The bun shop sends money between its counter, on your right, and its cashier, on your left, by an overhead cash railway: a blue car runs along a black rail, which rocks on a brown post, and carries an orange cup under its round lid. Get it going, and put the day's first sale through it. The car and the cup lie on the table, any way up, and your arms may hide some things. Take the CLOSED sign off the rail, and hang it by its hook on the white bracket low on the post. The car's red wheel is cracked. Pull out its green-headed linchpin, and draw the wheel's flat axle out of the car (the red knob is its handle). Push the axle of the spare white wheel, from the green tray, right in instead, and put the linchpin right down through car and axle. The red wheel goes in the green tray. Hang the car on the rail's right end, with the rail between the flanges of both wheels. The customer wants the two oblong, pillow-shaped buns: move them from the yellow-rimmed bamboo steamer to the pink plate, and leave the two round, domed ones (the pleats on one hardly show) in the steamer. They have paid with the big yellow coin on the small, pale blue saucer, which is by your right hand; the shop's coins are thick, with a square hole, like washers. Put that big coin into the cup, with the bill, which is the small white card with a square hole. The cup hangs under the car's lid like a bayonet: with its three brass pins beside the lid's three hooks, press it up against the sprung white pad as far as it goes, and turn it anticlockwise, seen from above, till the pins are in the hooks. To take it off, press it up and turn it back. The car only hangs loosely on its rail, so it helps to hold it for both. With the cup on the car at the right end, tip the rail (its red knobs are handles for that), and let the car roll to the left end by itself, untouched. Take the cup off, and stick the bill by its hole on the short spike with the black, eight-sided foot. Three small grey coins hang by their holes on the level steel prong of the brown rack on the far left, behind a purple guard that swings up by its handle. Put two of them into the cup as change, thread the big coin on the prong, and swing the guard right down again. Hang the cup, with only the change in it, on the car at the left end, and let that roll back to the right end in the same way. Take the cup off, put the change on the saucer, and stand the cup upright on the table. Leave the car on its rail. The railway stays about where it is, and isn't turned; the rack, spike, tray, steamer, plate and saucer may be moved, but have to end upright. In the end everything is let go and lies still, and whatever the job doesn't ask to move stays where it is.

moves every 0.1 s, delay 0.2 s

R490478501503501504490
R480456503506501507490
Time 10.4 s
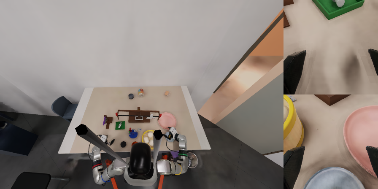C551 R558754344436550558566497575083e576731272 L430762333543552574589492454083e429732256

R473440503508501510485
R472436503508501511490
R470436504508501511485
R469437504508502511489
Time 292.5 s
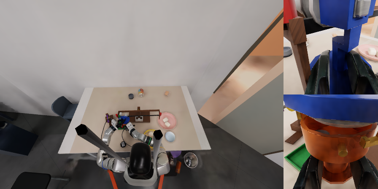C551 R463743361440523577577490563032e534733307 L465720361569491572571494430020e428730282

R499488502502500504490 L499518500493500502490
R499490502502500503490 L499518500493500502490
R499492502502500503490 L499520500492499501490
R500493502 L498520500492499501490
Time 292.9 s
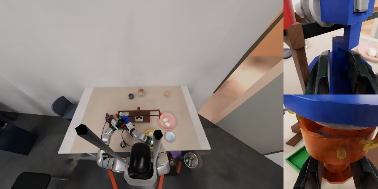C551 R463742361440521577577491563032e534732307 L465719361570490571571495430020e428730282

R501494502 L498520500492499501490
R501496502 L498521500492499501490
R501496502 L498521500492499501490
R501496502 L498521500492499501490
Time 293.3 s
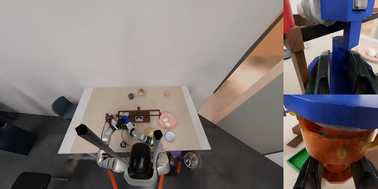C551 R463742361439521577577492563032e534732307 L465718361570489571571496430020e428730282

R501496501 L498521500492499501490
R501497501 L498522500492499501490
R501498501 L498522500492499501490
L498524499491499502490
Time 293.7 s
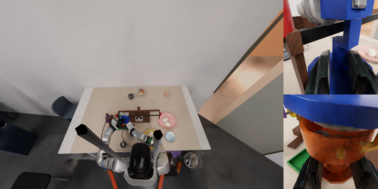C551 R463740361439519577577493563032e534732307 L465717362569488571571496430020e428730282

L498524499491499502490
L498524499491500502490
R501502500 L498525499491500502490
R501502500 L498525499490500502490
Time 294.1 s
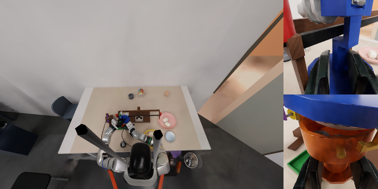C551 R463740361439518577577493563032e534732307 L465717362569488571571496430020e428730283

R501502500 L497525499490499502490
R500502500 L497526499490500502490
R500502500 L498525499491500502490
R500502500 L497525499491500502490
R500502500 L497525499491499502490
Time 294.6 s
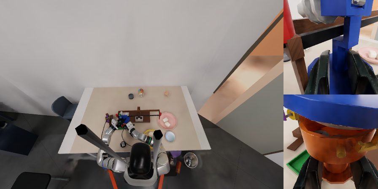C551 R463740361439518577577492563032e534732307 L465717362569488571571496430020e428730283

R497511496498498496490 L498523498492500502490
R497511495497498497490 L499522498492500502490
R498510496498498497490 L499521498492500502490
R498509496498498497490 L499521499492500502490
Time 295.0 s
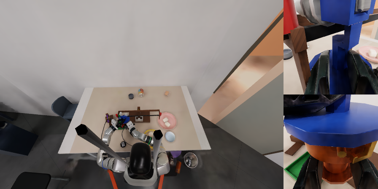C551 R464737363440515579579493561032e534732307 L465718362569489572572495430020e428730282

R498508496498499498490 L500521499492500502490
R499508497498499498490 L500521499492500502490
R499507497 L499521499492500502490
R499512498 L499515499494500502490
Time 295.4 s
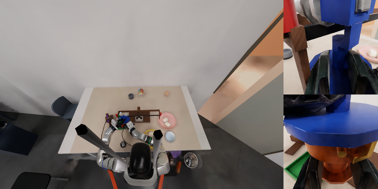C551 R463737363441515579579492561032e534732307 L465718362569489572572495430020e428730282

R500515498 L499511499496500501490
R500512499 L499503500499500500490
R501511499 L499503500
R501511499 L499501500
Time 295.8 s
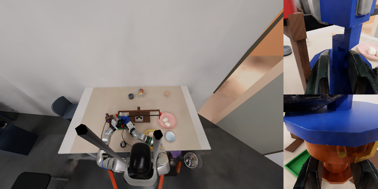C551 R463740362440517578578492562032e534733307 L465720362569491572571494430020e428730282

R501512499 L499500500500499500490
R501514499 L499498500
R502517499 L499496500502500500490
R502517499498501498490 L500496500
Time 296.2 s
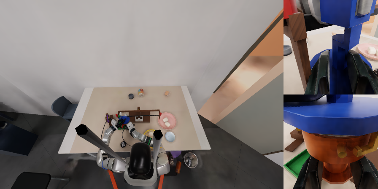C551 R463741362440515578578493562032e533733306 L465720361569492572571494430020e427730282

R503517499497501497490 L500496501
R504515499497501497490 L500497501
R503514499497500497490 L500497501
R503514499497501497490 L499497500
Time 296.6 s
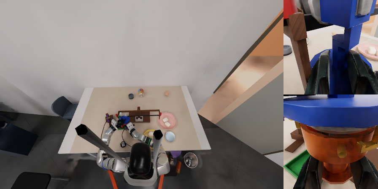C551 R463742362439513578578493562032e533734306 L465720361569492571571494430020e427730282

R503514499497501497490 L500497500
R503512499498501497490 L500496501
R502508500499500497490 L500497500
R502504501 L499497500
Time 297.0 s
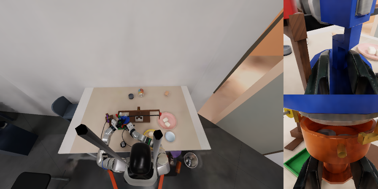C551 R463744362440516578578493562032e533734305 L465720361570492571571494430020e428730282

R502501502 L499497500
R502500502 L499497500
R502500501 L499498500
L499498500
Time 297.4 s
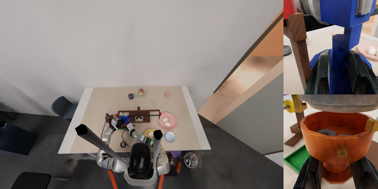C551 R463745362440517578578492562032e533734305 L465720361570492571571494430020e428730282

L499498500
L500498500
L500498500
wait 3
R500499501
R501498502500499501490
R501498502
R500496502
R499493501
